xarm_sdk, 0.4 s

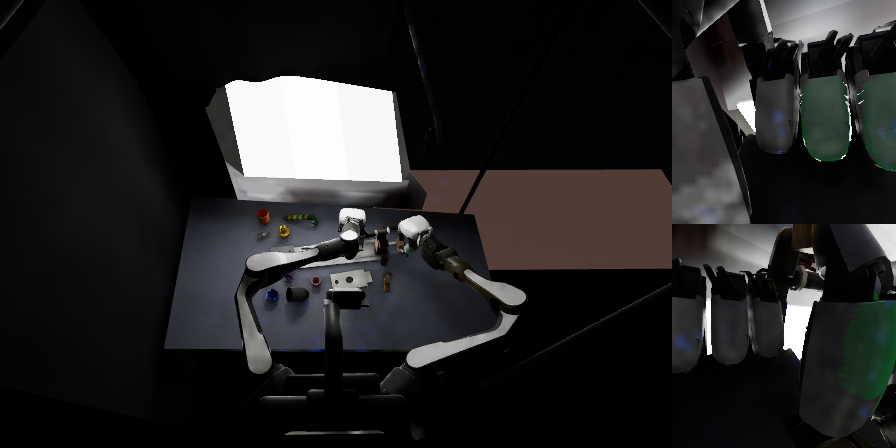R 494 -232 111, 2 55 -84, -98 -16 -12, 17, tips 30 93 68, 32 50 73, 19 75 5, 35 73 -7, 50 72 -24. L 519 -66 115, 8 -57 -82, 99 14 0, 18, tips 39 -99 65, 37 -56 68, 19 -76 8, 34 -74 -5, 46 -74 -24. Camera -182 24 1294, 54 -1 -84, 0 -100 1
right.set_servo_cartesian([494.4, -231.9, 110.9, -171.6, 32.3, -76.4])
right.set_gripper_position(152)
right.move_thumb(30.2, 93.4, 68.1)
right.move_index(31.8, 49.6, 73.2)
right.move_middle(19.2, 75.3, 4.9)
right.move_ring(35.3, 73.0, -7.2)
right.move_little(49.7, 72.1, -24.1)
left.set_servo_cartesian([518.5, -65.7, 115.2, -179.8, 35.1, 98.2])
left.set_gripper_position(163)
left.move_thumb(38.8, -99.3, 64.9)
left.move_index(37.4, -55.5, 67.6)
left.move_middle(19.1, -75.9, 8.0)
left.move_ring(34.1, -73.5, -5.4)
left.move_little(45.8, -73.7, -24.1)

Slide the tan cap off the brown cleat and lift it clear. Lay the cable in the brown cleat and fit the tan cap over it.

right.set_servo_cartesian([494.2, -232.0, 110.6, -171.6, 32.3, -76.4])
right.set_gripper_position(0)
right.move_thumb(30.2, 93.5, 68.1)
left.set_servo_cartesian([518.8, -67.4, 113.6, -179.6, 28.9, 93.9])
left.set_gripper_position(0)
left.move_thumb(39.2, -99.3, 64.6)
left.move_index(37.4, -55.4, 67.6)
